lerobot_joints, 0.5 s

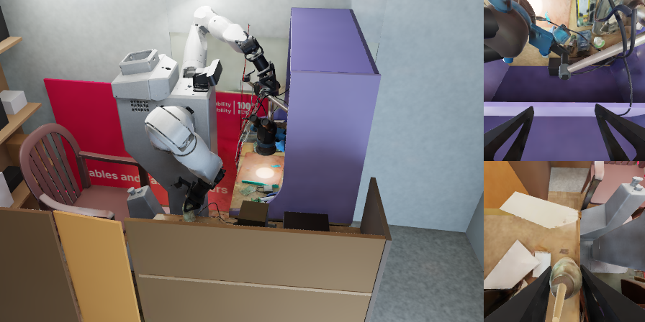R joints 14 -131 23 156 11 38 47, 69 -298 84, -57 -3 -82, -5 100 0, 40. L joints 5 120 31 -137 7 -28 67, 387 216 409, 54 -2 -84, 0 100 -2, 89. Camera 433 -1598 1219, -9 82 -56, 99 11 0
{"right_j1.pos": 14.2, "right_j2.pos": -130.6, "right_j3.pos": 23.3, "right_j4.pos": 155.9, "right_j5.pos": 11.4, "right_j6.pos": 38.0, "right_j7.pos": 47.3, "right_grip.pos": 45, "left_j1.pos": 5.2, "left_j2.pos": 120.5, "left_j3.pos": 31.1, "left_j4.pos": -137.1, "left_j5.pos": 7.2, "left_j6.pos": -28.3, "left_j7.pos": 66.6, "left_grip.pos": 99}

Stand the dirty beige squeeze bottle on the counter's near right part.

{"right_j1.pos": 16.8, "right_j2.pos": -130.2, "right_j3.pos": 22.9, "right_j4.pos": 155.2, "right_j5.pos": 12.6, "right_j6.pos": 37.0, "right_j7.pos": 46.9, "right_grip.pos": 39, "left_j1.pos": 5.2, "left_j2.pos": 120.5, "left_j3.pos": 31.1, "left_j4.pos": -137.1, "left_j5.pos": 7.2, "left_j6.pos": -28.3, "left_j7.pos": 66.6, "left_grip.pos": 99}
